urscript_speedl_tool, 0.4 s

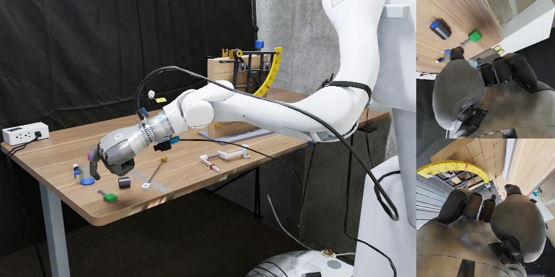R 339 377 1417, -80 41 43, 57 76 33, 31, tips -81 -143 223, -79 -183 224, -38 -138 130, -17 -140 127, 0 -149 119. L -248 426 977, -21 95 24, -77 -1 -64, 44, tips -59 144 220, -59 198 221, -22 149 125, -2 151 121, 15 158 110. Camera 496, 0 32 95, 100 0 0

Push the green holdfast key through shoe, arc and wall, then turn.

speedl(in_tool([0.000, 0.000, 0.000, 0.00, 0.00, 0.00]), a=5) # right
rq_move(174) # right
set_thumb([0.000, 0.000, 0.000]) # right
set_index([0.000, 0.000, 0.000]) # right
set_middle([0.000, 0.000, 0.000]) # right
set_ring([0.000, 0.000, 0.000]) # right
set_little([0.000, 0.000, 0.000]) # right
speedl(in_tool([0.035, 0.002, 0.044, 0.01, -0.05, 0.02]), a=5) # left
rq_move(129) # left
set_thumb([0.000, 0.000, 0.000]) # left
set_index([0.000, 0.000, 0.000]) # left
set_middle([0.000, 0.000, 0.000]) # left
set_ring([0.000, 0.000, 0.000]) # left
set_little([0.000, 0.000, 0.000]) # left
